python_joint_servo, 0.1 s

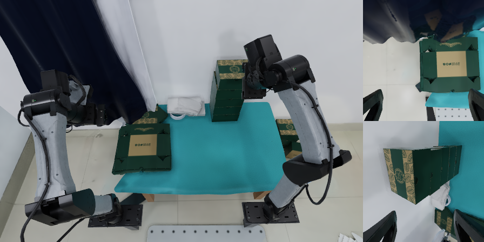R joints 26 99 131 -85 17 110, 359 -194 388, 65 -1 -76, -76 0 -65, 68. L joints 13 78 99 -85 7 12, 276 356 318, 45 -2 -89, 0 -100 2, 98. Camera -131 30 903, 55 1 -84, -2 -100 -2
right.servo_j([0.445, 1.720, 2.288, -1.491, 0.292, 1.921])
right.gripper.move(0.068)
left.servo_j([0.231, 1.369, 1.733, -1.484, 0.120, 0.201])
left.gripper.move(0.098)

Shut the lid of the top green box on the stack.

finish()
